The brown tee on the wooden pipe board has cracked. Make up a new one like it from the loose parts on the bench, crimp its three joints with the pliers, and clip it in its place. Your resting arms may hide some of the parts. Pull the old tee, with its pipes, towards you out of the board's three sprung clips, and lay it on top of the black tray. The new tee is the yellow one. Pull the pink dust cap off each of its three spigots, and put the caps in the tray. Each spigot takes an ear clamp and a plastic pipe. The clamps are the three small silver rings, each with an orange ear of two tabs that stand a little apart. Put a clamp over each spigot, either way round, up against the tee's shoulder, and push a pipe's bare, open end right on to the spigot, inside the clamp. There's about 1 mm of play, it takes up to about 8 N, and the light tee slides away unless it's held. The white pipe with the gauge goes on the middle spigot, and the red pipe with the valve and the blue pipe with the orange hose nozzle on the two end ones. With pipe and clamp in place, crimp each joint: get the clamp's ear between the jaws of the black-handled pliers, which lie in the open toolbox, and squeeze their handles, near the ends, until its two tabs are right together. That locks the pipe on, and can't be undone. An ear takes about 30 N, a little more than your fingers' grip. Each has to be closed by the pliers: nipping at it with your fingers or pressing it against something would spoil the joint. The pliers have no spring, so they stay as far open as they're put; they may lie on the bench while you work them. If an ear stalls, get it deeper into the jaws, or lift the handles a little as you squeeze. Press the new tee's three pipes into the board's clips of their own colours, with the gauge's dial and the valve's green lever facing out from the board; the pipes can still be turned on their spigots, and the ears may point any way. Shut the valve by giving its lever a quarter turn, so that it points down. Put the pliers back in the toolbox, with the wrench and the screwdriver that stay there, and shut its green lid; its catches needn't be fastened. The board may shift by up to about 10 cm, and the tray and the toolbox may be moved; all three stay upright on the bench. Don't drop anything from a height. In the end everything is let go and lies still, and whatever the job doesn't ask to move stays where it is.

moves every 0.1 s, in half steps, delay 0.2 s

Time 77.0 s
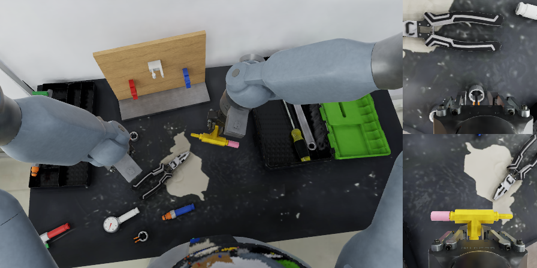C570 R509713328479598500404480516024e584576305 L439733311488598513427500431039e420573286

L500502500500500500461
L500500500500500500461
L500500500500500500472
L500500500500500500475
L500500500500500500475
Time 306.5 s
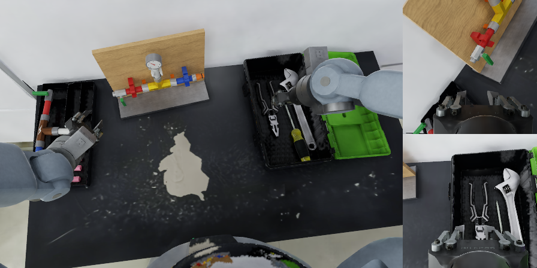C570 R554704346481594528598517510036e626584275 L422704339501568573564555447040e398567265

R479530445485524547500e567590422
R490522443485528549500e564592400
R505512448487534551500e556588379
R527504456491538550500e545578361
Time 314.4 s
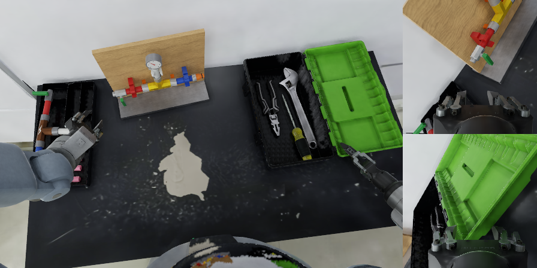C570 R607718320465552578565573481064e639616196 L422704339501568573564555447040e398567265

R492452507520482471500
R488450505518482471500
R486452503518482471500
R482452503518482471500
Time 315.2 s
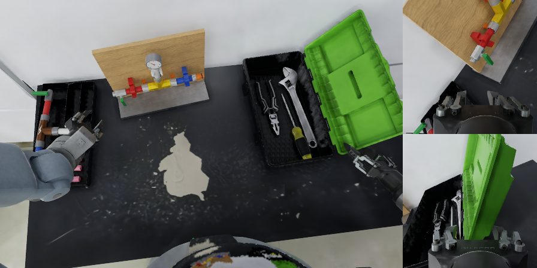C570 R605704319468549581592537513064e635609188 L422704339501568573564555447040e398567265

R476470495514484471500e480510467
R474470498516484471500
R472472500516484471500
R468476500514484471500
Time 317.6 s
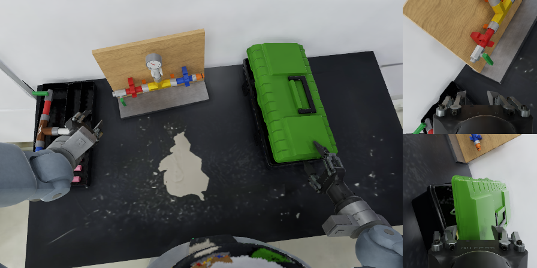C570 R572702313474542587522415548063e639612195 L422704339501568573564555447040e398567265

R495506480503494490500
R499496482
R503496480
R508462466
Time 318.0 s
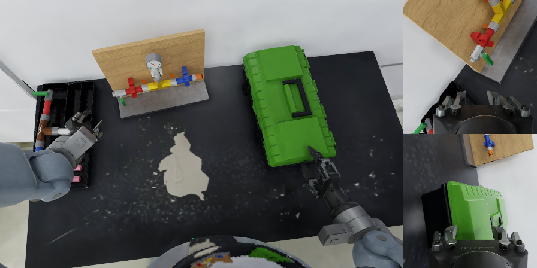C570 R571704309473542587509411546063e639610197 L422704339501568573564555447040e398567265

R513434453
R508454466e451450421
R501484490e474490460
R498496502
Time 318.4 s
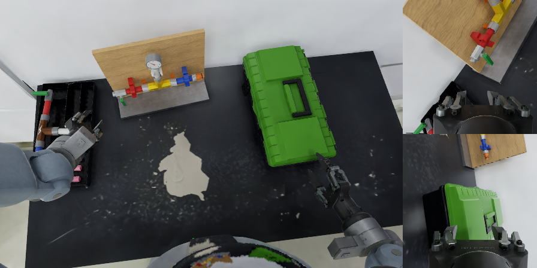C570 R573696302473542586509412546063e634602187 L422704339501568573564555447040e398567265

R496500500
hold
hold
hold
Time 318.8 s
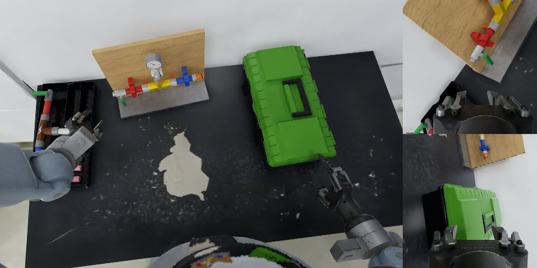C570 R573695302473542587509411546063e631601183 L422704339501568573564555447040e398567265

hold
hold
hold
hold
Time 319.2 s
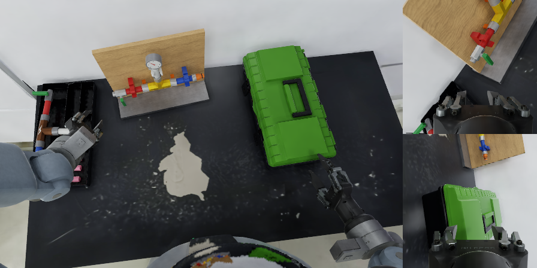C570 R573695302473542587509412546063e631601183 L422704339501568573564555447040e398567265

hold
hold
hold
hold
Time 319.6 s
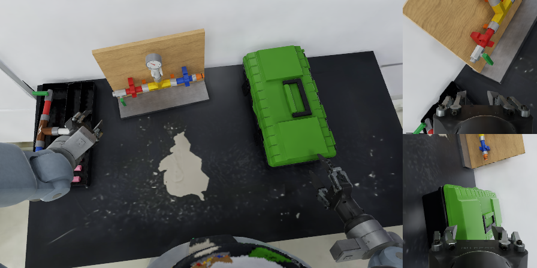C570 R573695302473542586509412546063e631601183 L422704339501568573564555447040e398567265

hold
hold
hold
hold
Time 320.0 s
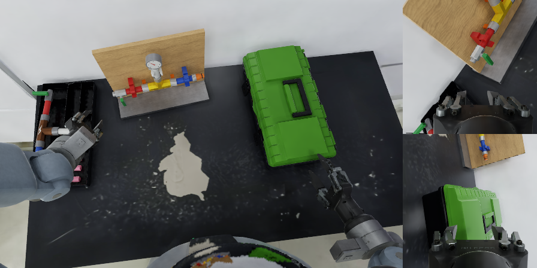C570 R573695302473542586509412546063e631601183 L422704339501568573564555447040e398567265

done
